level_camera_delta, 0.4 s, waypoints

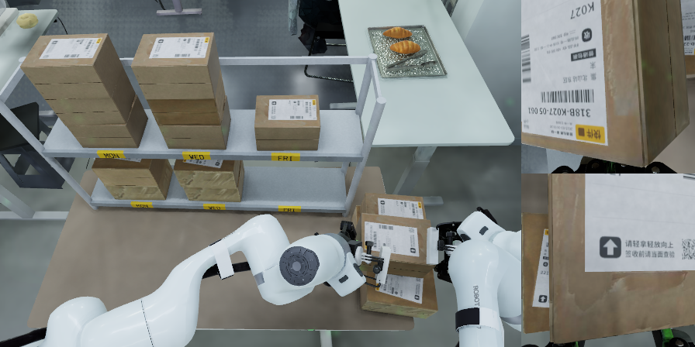R 385 849 323, -29 88 37, 13 -35 93, 54. L 196 853 352, 48 77 43, -12 54 -83, 0. Camera 1118, -5 82 56, 100 6 0

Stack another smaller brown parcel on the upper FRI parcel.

R424410552500496504501 L440408542518496500501
